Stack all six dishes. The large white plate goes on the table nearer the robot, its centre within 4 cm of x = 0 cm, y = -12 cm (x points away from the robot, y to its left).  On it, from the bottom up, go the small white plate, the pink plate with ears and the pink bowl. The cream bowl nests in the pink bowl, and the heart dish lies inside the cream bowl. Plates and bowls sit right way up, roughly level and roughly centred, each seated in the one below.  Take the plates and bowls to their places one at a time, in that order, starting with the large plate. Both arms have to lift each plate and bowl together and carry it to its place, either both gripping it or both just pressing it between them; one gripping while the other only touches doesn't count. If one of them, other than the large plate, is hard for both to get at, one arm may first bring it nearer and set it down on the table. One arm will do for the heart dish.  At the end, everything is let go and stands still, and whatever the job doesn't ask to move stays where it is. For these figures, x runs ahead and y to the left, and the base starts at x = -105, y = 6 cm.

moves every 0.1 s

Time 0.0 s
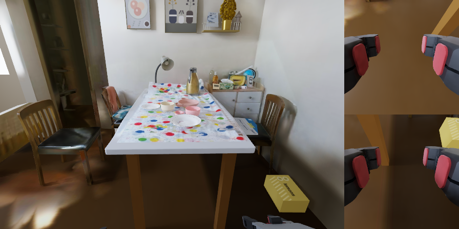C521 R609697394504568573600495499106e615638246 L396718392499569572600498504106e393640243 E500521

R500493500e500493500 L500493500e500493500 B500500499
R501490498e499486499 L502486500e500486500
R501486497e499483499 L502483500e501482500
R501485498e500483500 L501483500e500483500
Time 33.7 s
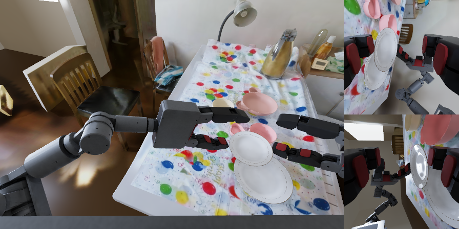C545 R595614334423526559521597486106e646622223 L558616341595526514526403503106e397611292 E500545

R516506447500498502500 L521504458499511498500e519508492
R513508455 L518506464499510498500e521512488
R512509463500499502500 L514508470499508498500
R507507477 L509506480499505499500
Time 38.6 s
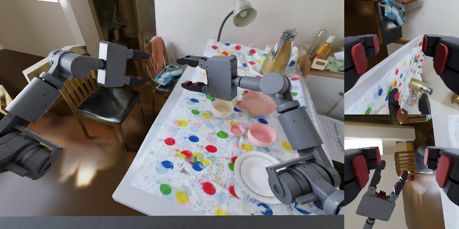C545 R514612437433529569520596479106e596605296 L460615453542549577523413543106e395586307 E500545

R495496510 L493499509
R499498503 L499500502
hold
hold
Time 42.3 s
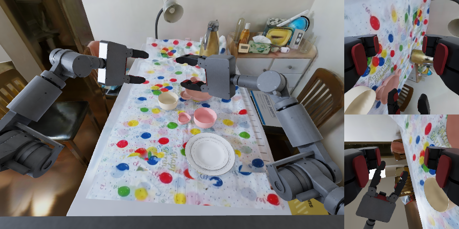C545 R513614439434529569520596479106e596605298 L459617456541549577523413543106e395587308 E500545

B505493477
B505493477
B504493477
B504493477
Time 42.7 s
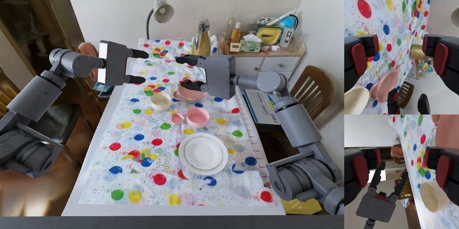C545 R514612437434529569520596479106e596603296 L460615454541549577523413543106e396585307 E500545

B504493477
B505493477
B505493477
B505493477
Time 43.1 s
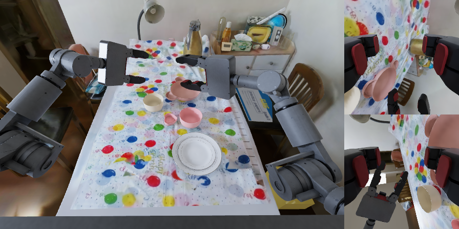C544 R518605445434529570520596479106e599597303 L464609462542549577523413543106e399578316 E500545

B505493477
B504493477
B504493478
B504493477
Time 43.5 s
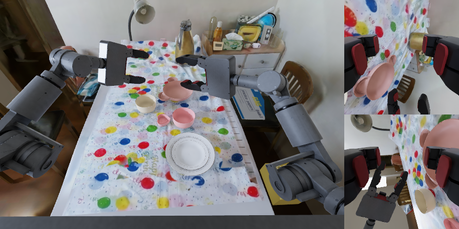C545 R513616438435529570520596479106e594608296 L459619455542549577523413543106e394589309 E500545

B505493477
B505493477
B505493477
B505493477
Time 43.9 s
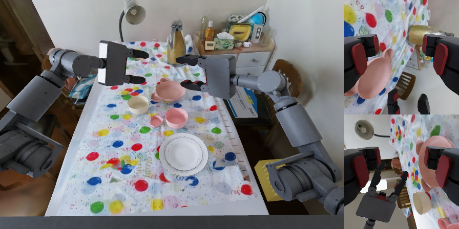C545 R516615444435529570520596479106e597607302 L462619462542549576523413543106e397588315 E500545

B504494477
B503495483
B502497489
B502498493
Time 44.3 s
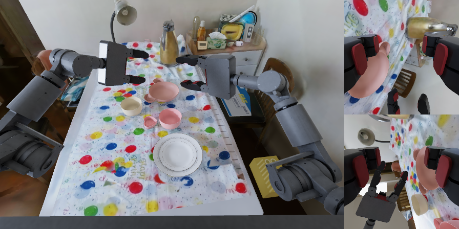C545 R515612442434529569520596479106e596604300 L461615458541549577523413543106e396585311 E500545

hold
hold
hold
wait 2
R498509497500501500500 L501508498500503500500
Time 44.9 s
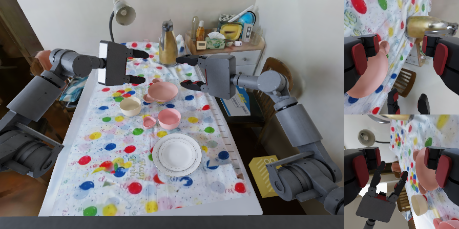C546 R513613439435529570520596479106e594605296 L460617456543549576523413543106e394586309 E500545

R497518495 L501517495500507500500
R497522495 L502519494501508500500
R496522495 L502520495500507500500
R497523497e507507494 L502522497500503500500
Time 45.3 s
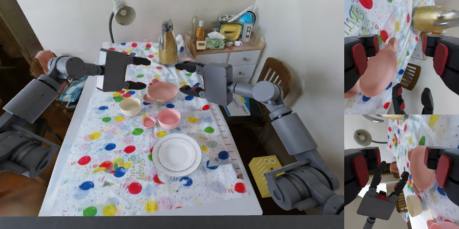C546 R511622437435529570520596479106e593609293 L460626453549549572528413540106e390587309 E500545

R498524499e508504496 L502524499
R496515501 L505515499
R493507502 L507507497
R493501503 L508503497
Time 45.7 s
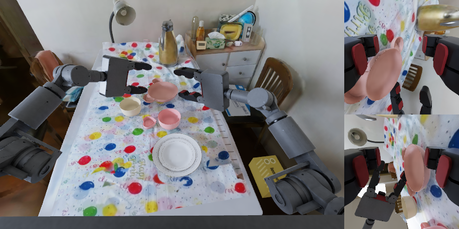C546 R510629437435529570520596478106e594610292 L462632453549549572528413540106e391591307 E500545

R492498502 L510500497
R494496502 L511499497
R496496501e507496503 L509499497
R498494500e510496503 L506496498
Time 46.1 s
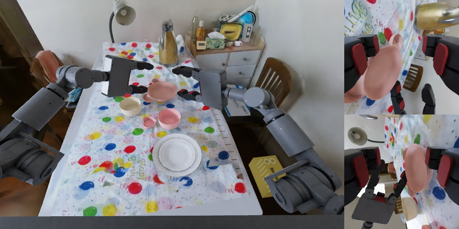C546 R509628438436530571521596479106e594608293 L463631453548549573530413538106e393591307 E500545

R499492500 L503495499
R499488500 L503488499
R498483499 L502482499
R499476499 L501474500
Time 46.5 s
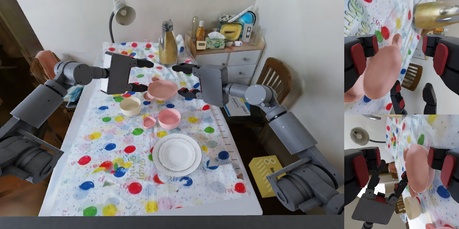C546 R509623438436530571521595479106e596607295 L464626452548549572530413539106e393589308 E500545

R499471499 L499468500
R499469500 L501466500
R499468500e508487509 L502467500
R499476500e509489507 L501476500
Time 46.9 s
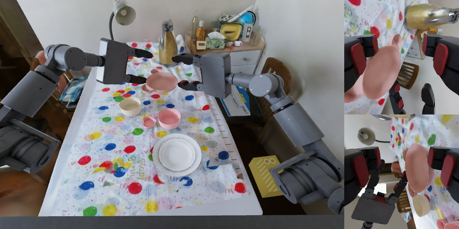C546 R508610438436530571521596479106e597603297 L464613453548549573530413539106e392583310 E500545

R499484500 L501484499
R499492499 L502492499
R499498499 L502497500
L502499499
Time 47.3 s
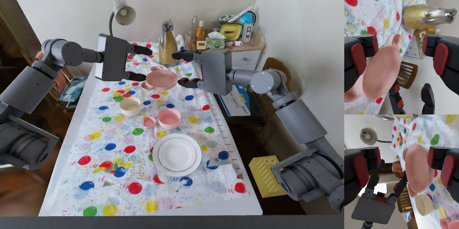C546 R508607438436530571521595479106e598601298 L464610452548549572529413539106e392581311 E500545

L502500499
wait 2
L502499499
L502499500
L501499500
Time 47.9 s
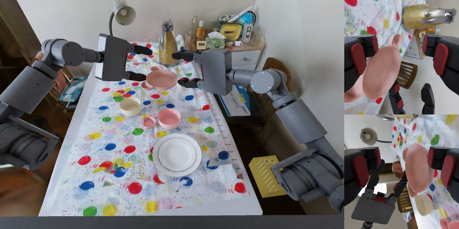C546 R508607438436530571521595479106e598601298 L464610452548549572529413539106e392581311 E500545

L501499499
L502499499
L502499499
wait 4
R500499492 L503499492499502498500
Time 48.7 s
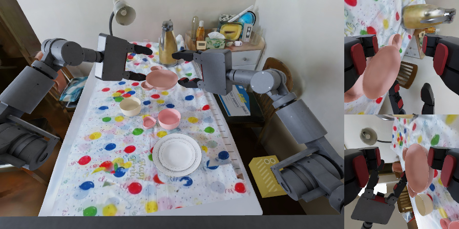C546 R509607438436530571521596479106e599602298 L464609452549549572530413539106e391582310 E500545

R501498486500498501500 L505498484500503498500
R504498472499495501500 L508498468501506498500
R506498459499494501500 L511499454501510497500
R507499451499493501500 L512500445501512497500
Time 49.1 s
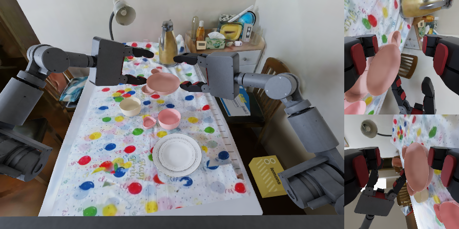C546 R511606424431529566523596481106e605607293 L467607437558545568532411532106e384591306 E500545

R508501448499492501500 L512500441500512497500
R509502447499492501500 L513501440500512496500
R509501447499493501500 L512502441501513496500e485525479
R509501448499493501500 L511502441501513496500e487522480
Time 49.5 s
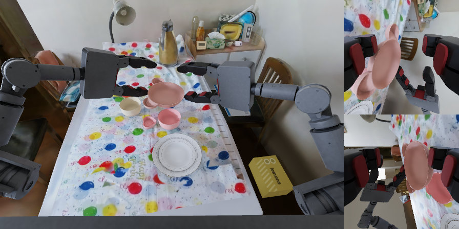C546 R514606402424529558524596484106e615615285 L472607413572541556534409523106e376602297 E500545

R509502448499492501500 L512501441500512497500
R509502447499492501500 L512501441500512497500
R509501447499492501500 L512501441501513496500
R508501448500492500500 L511501441500513496500
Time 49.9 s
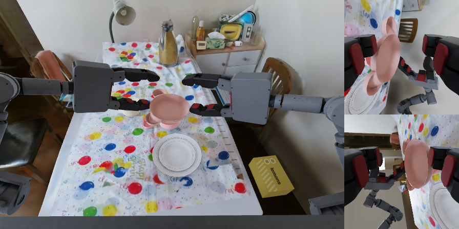C546 R518606380417529548525596487106e623619276 L476608388583537542534407515106e369609289 E500545

R509501448500492500500e512510478 L511500441500513496500
R509501447499492501500e510510477 L511499441500513496500
R509501447499492501500 L511500441500513497500
R509502447499493501500 L511500442500513497500
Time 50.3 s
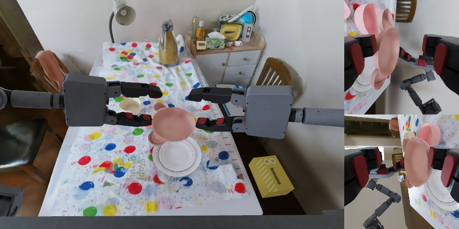C546 R522607358412528538526596489106e629623266 L481608363591532525531405508106e366613282 E500545

R509502449500493500500 L510501443500512496500e501512485
R507510460500494500500 L508508455500510497500e504514484
R505516470499495500500 L506516467500507498500
R502522483 L503522482500504499500
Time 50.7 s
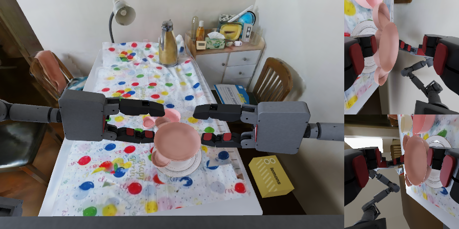C546 R525612342409529531527596492106e632625257 L484613345595529513529404503106e366618276 E500545

R501526494 L501526493
R500520498 L500520498
R500513499 L500512500
R500510500 L500509500
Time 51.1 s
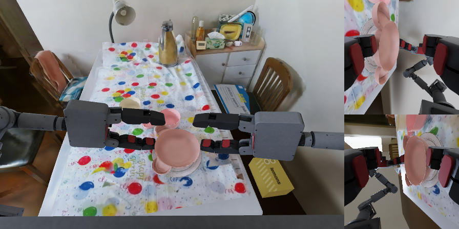C546 R525619341409529530527596492106e631627252 L484620344595529512529404503106e367621272 E500545

R500509500 L501509500
R500508500 L501508500
R500506500 L500506500
R502505500 L498504500
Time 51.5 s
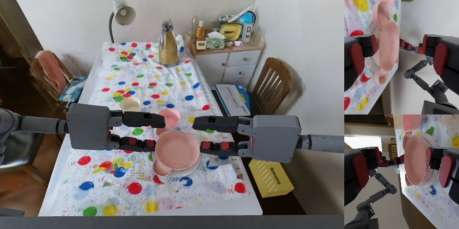C546 R525623341409529530527596492106e630628250 L484624344595529512529404503106e368622271 E500545

R503504500 L496504500
R504503499 L495503500
R506502499 L495503500
R507502499 L493502500
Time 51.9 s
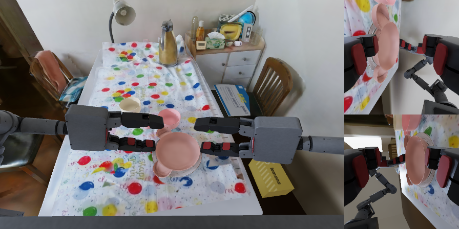C546 R526624341409528530527596491106e631628249 L483624344595528512528404503106e367622270 E500545

R509501499 L491501500
R505501499 L494500500
hold
hold
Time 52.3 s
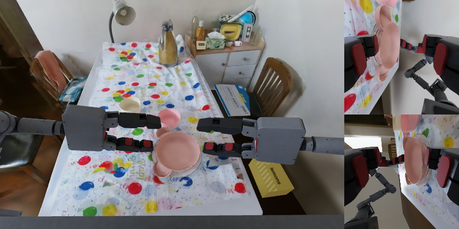C546 R529624341409528530527596491106e632628249 L480625344595528512528404503106e366622270 E500545

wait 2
R501495502 L499495502
R502490503 L498490504
R498484516500501501500 L497485515500497499500
R494480528501502501500 L495481526500495499500
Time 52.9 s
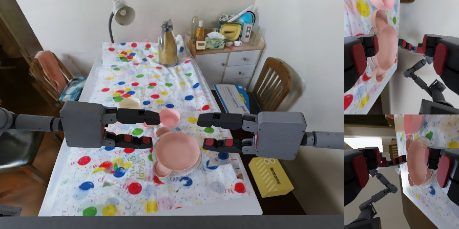C546 R528620345409528531526596491106e631626254 L480620348595528514527404504106e366620272 E500545

R488483543501504501500 L497484540500493499500
R483489554500504501500 L498489552500491499500
R480492559501504501500 L498493557500490499500
R480494560501505501500 L499495557501490499500
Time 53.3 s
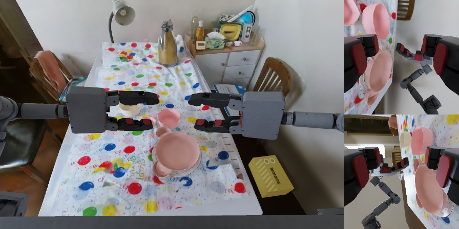C546 R522616365410526536524597490106e626623267 L478617367593526525525404507106e368617278 E500545

R481495556501504501500 L499496553501490499500
R481495552501504501500 L499497549500491499500
R487497537500503501500 L500497535500494499500
R492497522 L499498522500496499500
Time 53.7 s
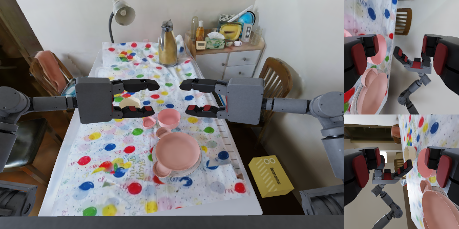C546 R515614387412524541522597490106e618619280 L478615388589525537523403510106e373615284 E500545

R496497510 L499499510
R499499502 L500499502
hold
hold
R497506498 L499506499
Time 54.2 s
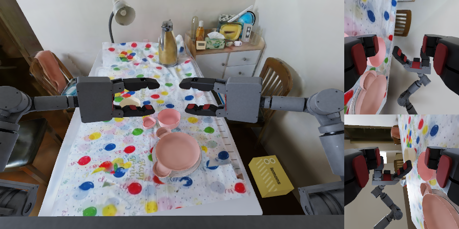C546 R515614388412524541522597489106e617618281 L478615389589524538522403510106e374615284 E500545

R494513495 L498512497
R495520496 L500518498
R497523499 L502523500
R495515501 L505516499
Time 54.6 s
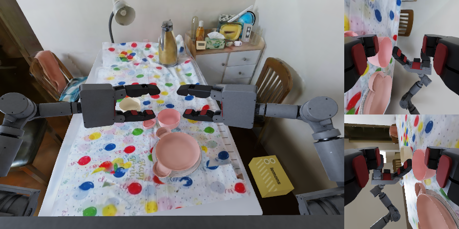C546 R512622387412525541522597490106e616620278 L478624389589525538523403510106e375617282 E500545

R492507500 L507507499
R493501500 L507502500
R493498500 L507498500
R495496500 L505496500
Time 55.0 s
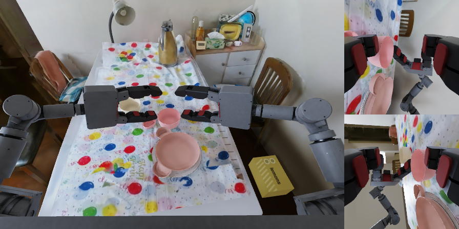C546 R511623388413525542523597490106e614621278 L480625389589525539523403509106e376618281 E500545

R496495500 L504495500
R497494500 L503493500
R499492499 L502492499
R499487498 L501488499
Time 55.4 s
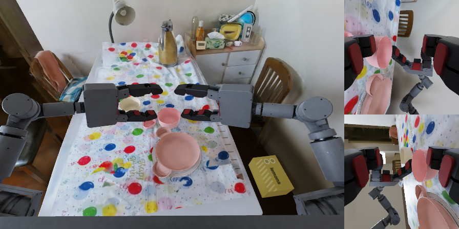C546 R510621388413525542523597490106e614620279 L481622390589525539523403509106e376618282 E500545

R498484499 L501484499
R498480499 L501480499
R499477499 L501477499
R499485499 L501486499
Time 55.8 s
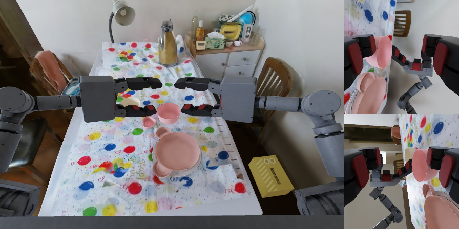C546 R510613388413525542523597491106e615618281 L480614390589525539523403509106e375616284 E500545

R499495499 L501496500
R499500498
R499499498 L501499499
R498499499 L502499498
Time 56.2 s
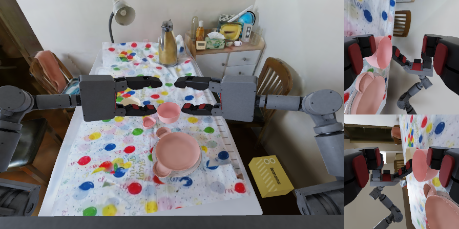C546 R510612388413525542523597491106e615618281 L480614390589525539523403509106e375615285 E500545

R498499499 L502499499
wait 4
L501499499
R499498499
L501499498
R499493496 L502493496
R499488493 L503488494499501500500
R500485481499499501500 L505485481499504500500
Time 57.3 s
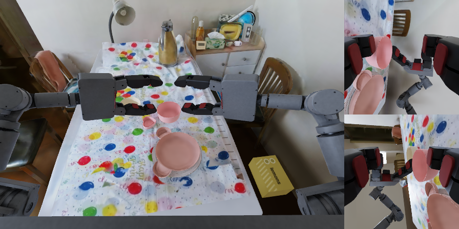C546 R510609386413525542523597491106e616618281 L481611387589525538524403508106e374615285 E500545

R501483470499498501500 L507483470499506499500
R504488457499496501500 L509489457499508499500
R506495446499495500500 L511495448499509499500
R506498442499496500500 L511498444498510499500
